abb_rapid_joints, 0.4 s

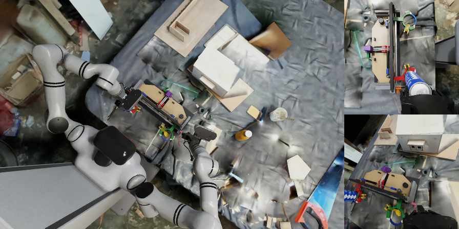R joints 63 20 -160 -116 -47 -36 185, 308 -203 188, 25 39 -89, 32 -90 -30, 0. L joints -93 -47 141 108 -120 -84 -347, 238 142 222, 0 0 -100, -100 0 0, 53. Camera 179 -200 1321, 14 11 -98, 63 -78 0
T_ROB_R: MoveAbsJ [63.3,19.9,-159.6,-115.9,-46.6,-35.9,184.7], vmax, fine, tool0;
T_ROB_R: g_MoveTo 0.0;
T_ROB_L: MoveAbsJ [-92.7,-47.3,140.7,108.2,-120.2,-84.1,-346.9], vmax, fine, tool0;
T_ROB_L: g_MoveTo 52.8;

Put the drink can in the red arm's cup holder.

T_ROB_L: MoveAbsJ [-90.7,-47.9,141.9,110.4,-117.8,-81.6,-347.4], vmax, fine, tool0;
T_ROB_L: g_MoveTo 11.9;
